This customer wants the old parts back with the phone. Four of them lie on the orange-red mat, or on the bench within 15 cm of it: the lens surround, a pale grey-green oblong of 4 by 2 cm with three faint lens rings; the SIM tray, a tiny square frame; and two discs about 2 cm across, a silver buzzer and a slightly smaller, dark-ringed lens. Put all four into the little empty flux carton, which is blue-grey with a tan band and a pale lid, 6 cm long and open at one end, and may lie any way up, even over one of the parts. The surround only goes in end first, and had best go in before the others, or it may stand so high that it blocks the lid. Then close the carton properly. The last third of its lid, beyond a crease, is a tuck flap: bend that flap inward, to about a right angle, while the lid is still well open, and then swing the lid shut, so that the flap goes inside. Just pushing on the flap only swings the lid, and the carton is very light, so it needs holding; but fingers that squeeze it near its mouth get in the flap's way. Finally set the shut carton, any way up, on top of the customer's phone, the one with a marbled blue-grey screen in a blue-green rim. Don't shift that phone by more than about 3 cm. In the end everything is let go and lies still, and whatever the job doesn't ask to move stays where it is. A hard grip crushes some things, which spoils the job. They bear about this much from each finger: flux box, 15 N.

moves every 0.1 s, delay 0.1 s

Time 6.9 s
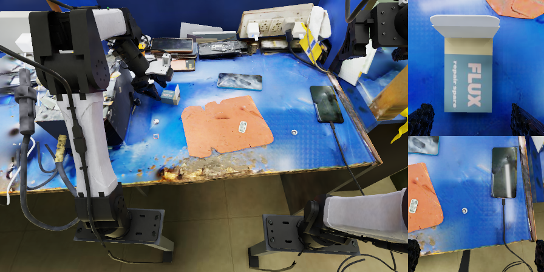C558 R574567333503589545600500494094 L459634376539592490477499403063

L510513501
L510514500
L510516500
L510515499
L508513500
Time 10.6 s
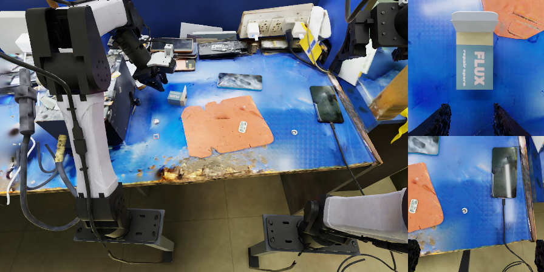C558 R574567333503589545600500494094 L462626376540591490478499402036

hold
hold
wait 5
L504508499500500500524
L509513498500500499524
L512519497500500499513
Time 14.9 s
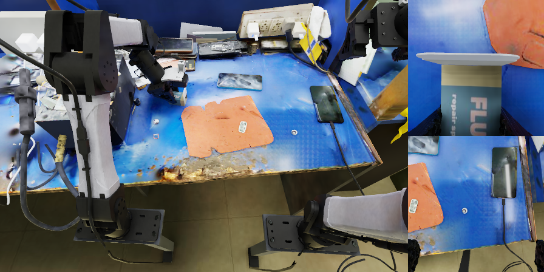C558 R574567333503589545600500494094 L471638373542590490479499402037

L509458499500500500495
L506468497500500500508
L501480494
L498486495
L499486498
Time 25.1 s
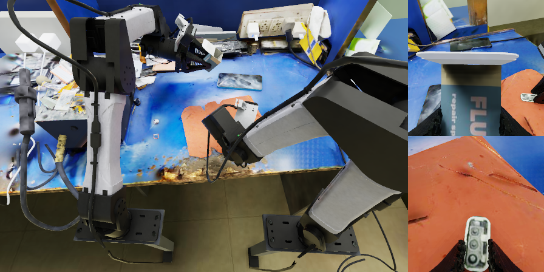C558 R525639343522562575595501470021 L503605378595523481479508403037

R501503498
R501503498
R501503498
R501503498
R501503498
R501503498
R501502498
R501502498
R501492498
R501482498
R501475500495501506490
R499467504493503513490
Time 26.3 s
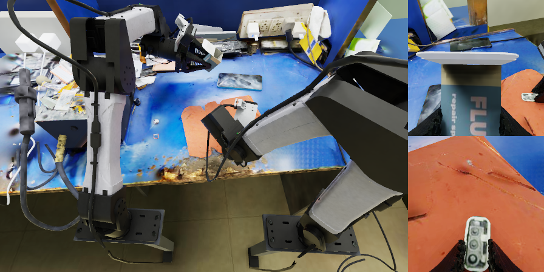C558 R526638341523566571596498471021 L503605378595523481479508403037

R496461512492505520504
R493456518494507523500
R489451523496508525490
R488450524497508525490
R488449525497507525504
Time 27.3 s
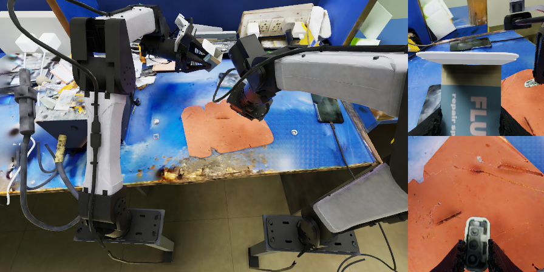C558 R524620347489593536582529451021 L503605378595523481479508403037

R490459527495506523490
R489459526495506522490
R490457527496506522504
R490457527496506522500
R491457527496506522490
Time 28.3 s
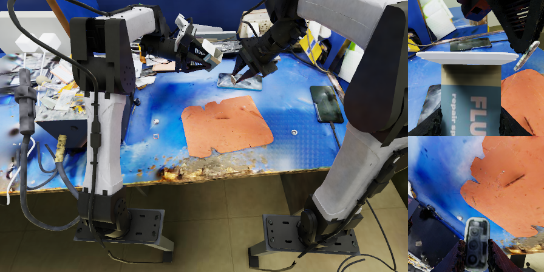C558 R518601360443582508551543425021 L503605378595523481479508403037

R492460525494506521504
R492461524494506522500
R491462524493506522490
R491464524493506522490
R492470521496505518504
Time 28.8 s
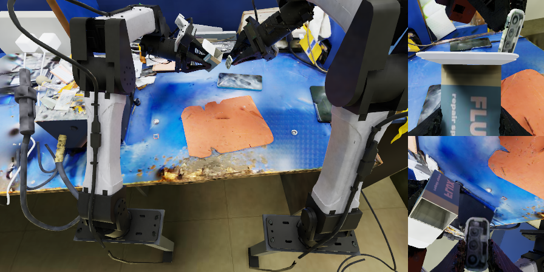C558 R515592368423564501533540414021 L503605378595523481479508403037

R493477516498504514500
R495481513500503511490
R495483515502503509490
R496484517503503509504
R499485516505503506500
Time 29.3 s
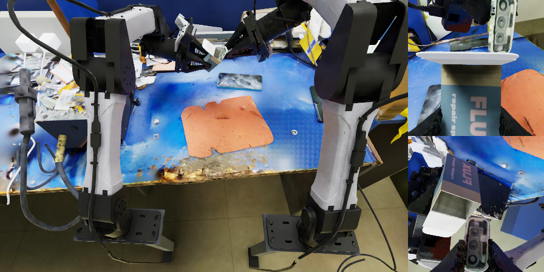C558 R511590371414552496524534409021 L503605378595523481479508403037

R501486514507502504490
R503486512508502502490
R503486512509502500504
R503487511509502500500
R504487511510502500490
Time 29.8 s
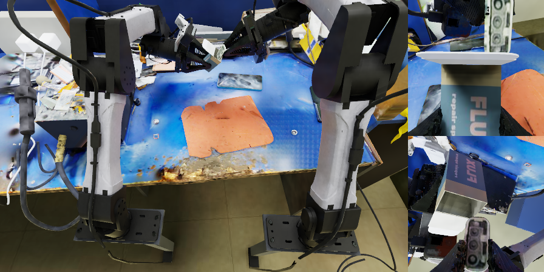C558 R511590372413548496522532408021 L503605378595523481479508403037

R504489511510501499490
R502489510510501499504
R501490507508500499500
R500495503505500499490
R500496500503500499490
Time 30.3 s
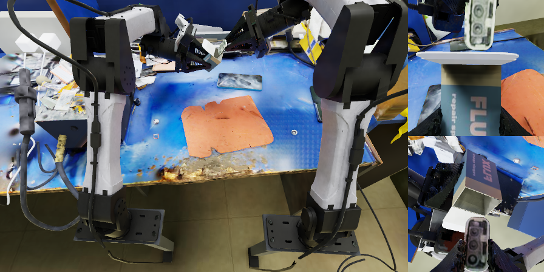C558 R512588374412548500520537410021 L503605378595523481479508403037

R500496499502500499504
R501497498
R500497497
R500497497501500499490
R500498497
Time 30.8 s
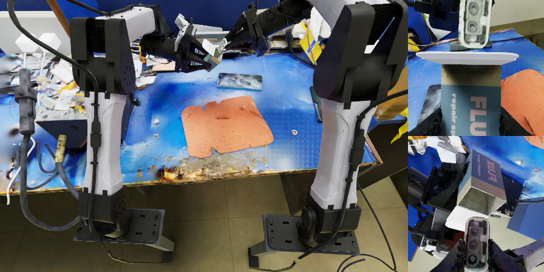C558 R512587375413549502520539410021 L503605378595523481479508403037

R500500498500500500504
R500503499
R500505499
R500504500498500500490
R500504500
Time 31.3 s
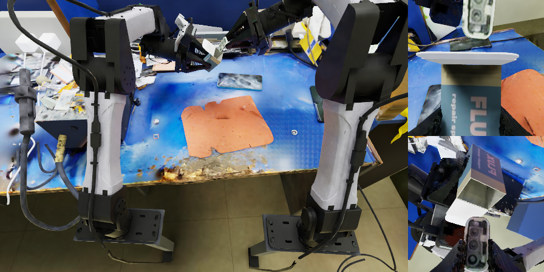C558 R512586374413549502520539410021 L503605378595523481479508403037

R500502501499500500504
R499502501
R500502501
R500502501500500500490
R500502501
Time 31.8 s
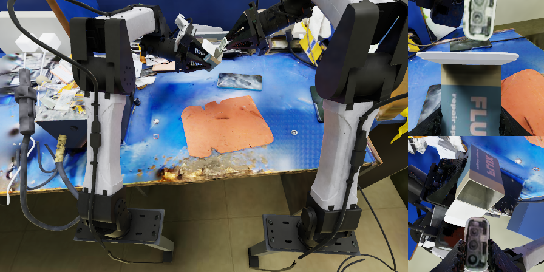C558 R512586374413549502520539410021 L503605378595523481479508403037

R498508503500500500504
R497514504
R497513503
R496515503499500500490
R496514504
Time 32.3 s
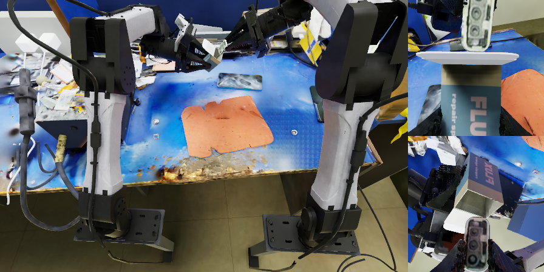C558 R512589375413549502520540410021 L503605378595523481479508403037

R496515504500500501504
R496512503
R495512503
R494510503500499501490
R493511502
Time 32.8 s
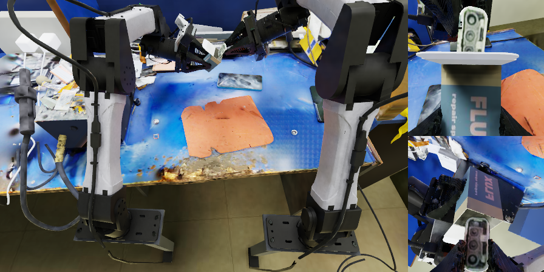C558 R512592376413549503519540410021 L503605378595523481479508403037

R493513502499499501504
R494513501
R495511501
R496509501498499501490
R496508500
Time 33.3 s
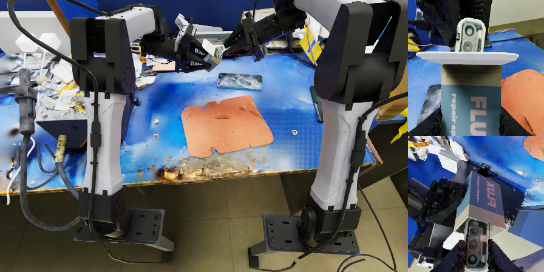C558 R511593377413548504519541411021 L503605378595523481479508403037

R496509500497499501504
R496508500
R496508500
R497507500
R499503500499500501490
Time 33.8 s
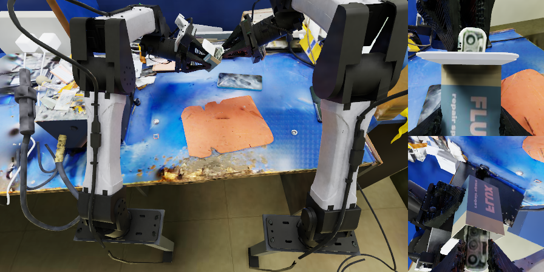C558 R510596377413549502520539410021 L503605378595523481479508403037

hold
R500498500500500501504
hold
hold
hold
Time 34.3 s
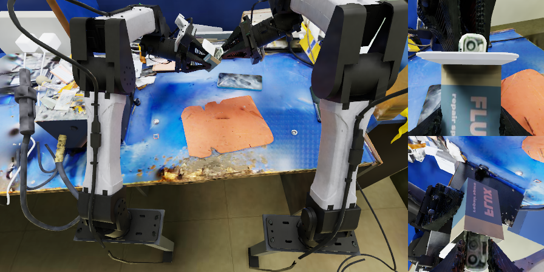C558 R510596377412548502520539410021 L503605378595523481479508403037

hold
R501499500500500500514
R501499500500500500508
hold
hold
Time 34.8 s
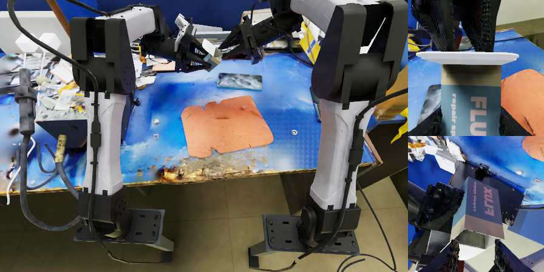C558 R510595377412548502520539410029 L503605378595523481479508403037

hold
hold
R509483495
R518466490
R528478486503497494506
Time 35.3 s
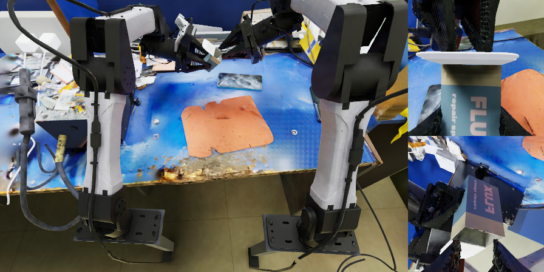C558 R510592376412548502520540411029 L503605378595523481479508403037

R536499483505496487506
R530515482503496487500
R531524480504494483500
R534525478506492480500
R531517480506492482500
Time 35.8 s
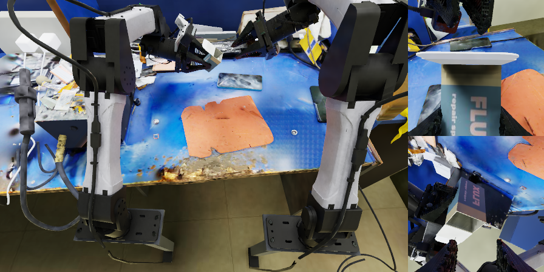C558 R520596374418557501528542414034 L503605378595523481479508403037

R535515478507491480500
R537514475508489479500
R531510476507490482500
R534510474507489481500
R537511473507487480500
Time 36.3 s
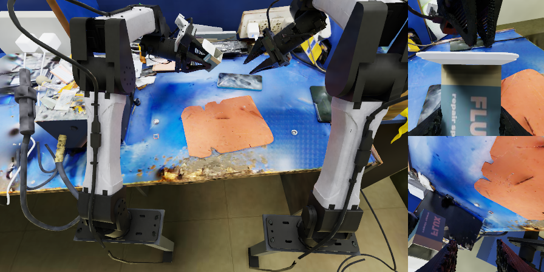C558 R530605369430571498543540419034 L503605378595523481479508403037

R533508474506489482500
R536509474505487481500
R538511472505485480500
R533508474504486483500
R535510471503485482500
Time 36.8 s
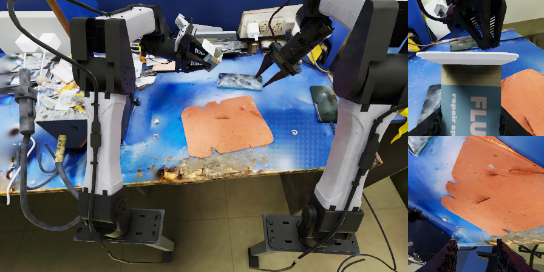C558 R540613362444582491560534428034 L503605378595523481479508403037

R537511470504483482500
R534507473503485483500
R536508474504484483500
R539510474504482483500
R535509475503484484500
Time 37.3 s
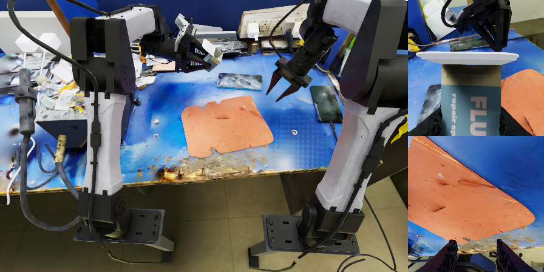C558 R549620353458589482575524438034 L503605378595523481479508403037

R536510476502483484500
R535509477502482485500
R535509476502482485500
R529503482503487488500
R526500485503488489500
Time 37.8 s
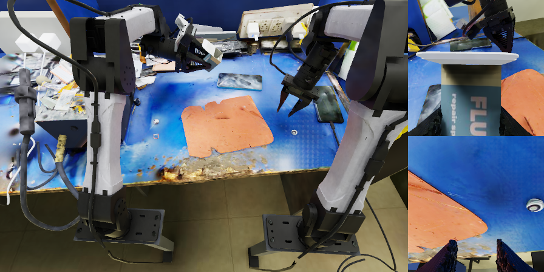C558 R557627345471592474586513451034 L503605378595523481479508403037

R524498488503489490500
R523499486501489490500
R522498486501490491500
R521497487501491491500
R520496488501492492500
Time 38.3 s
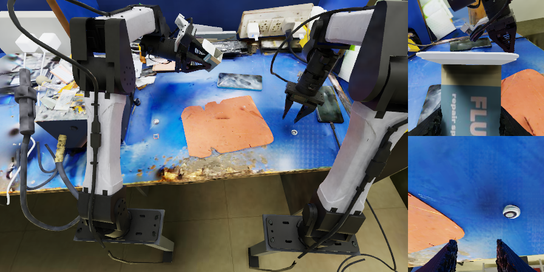C558 R561630342478593472591509459034 L503605378595523481479508403037

R519495489501493492500
R518495489501493492500
R518495488501493492500
R516493490501494493500
R515491492502495494500
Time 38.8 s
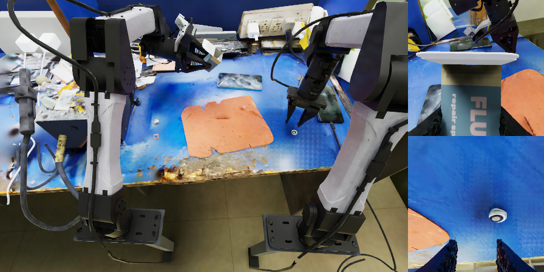C558 R563633339482593469593506464034 L503605378595523481479508403037

R513490494502496494500
R512490494502497494500
R512490493502497494500
R511490493501497495500
R510491494501498495500
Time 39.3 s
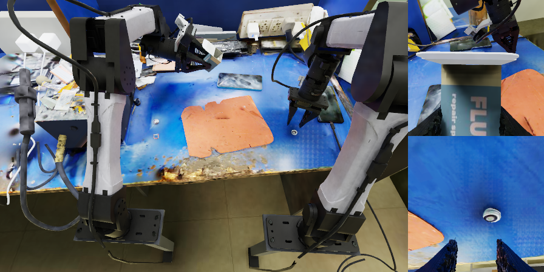C558 R564631339484594471594505465034 L503605378595523481479508403037

R507495496500498497500
R503498495
R501500496
R500500497
R499500497
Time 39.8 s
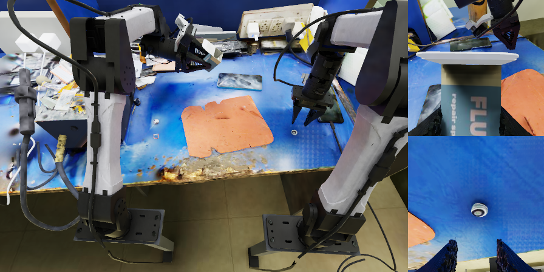C558 R566630339488595472595502467034 L503605378595523481479508403037

R499500497
R499500497
R499500497
R499500498
R499500498
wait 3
